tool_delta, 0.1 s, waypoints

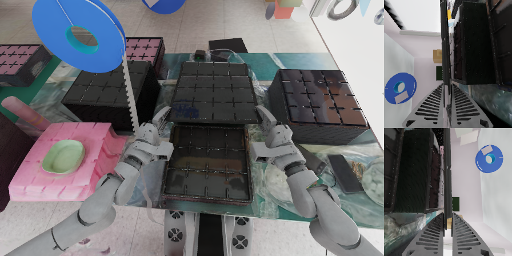R 227 529 393, -17 14 97, 0 -99 15, 17. L -124 538 411, 34 16 93, -4 99 -15, 15. Camera 780, -4 85 52, 100 5 0

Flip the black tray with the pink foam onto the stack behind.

R500469528498500499483 L494520530504500500485
